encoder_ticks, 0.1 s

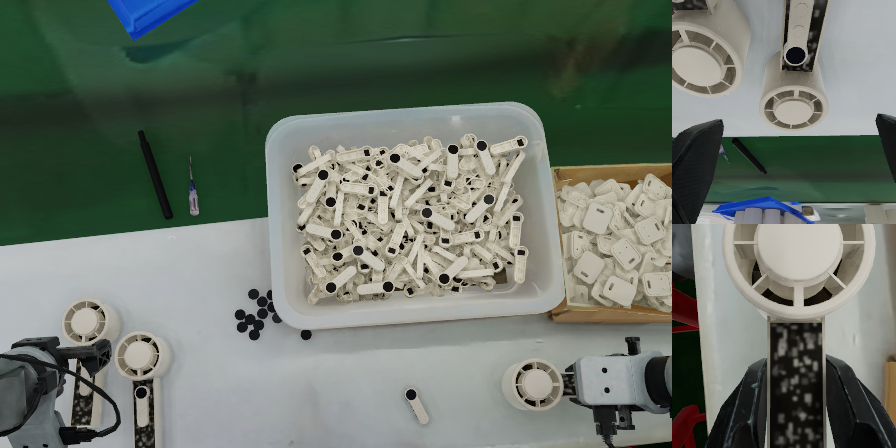R joints -27 -98 80 19 40 -46 49, 141 -292 66, 3 51 -86, 100 -9 -1, 27. L joints -30 101 -29 -9 63 -62 -20, 233 285 104, 30 -2 -95, 3 100 -1, 81. Camera 149 -11 867, 26 -2 -97, -10 -100 0
1738,938,2958,2260,2499,1524,2606,27,1707,3199,1721,1951,2761,1337,1820,81

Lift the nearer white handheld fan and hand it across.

1736,935,2956,2249,2498,1529,2604,12,1704,3201,1721,1954,2751,1333,1811,82
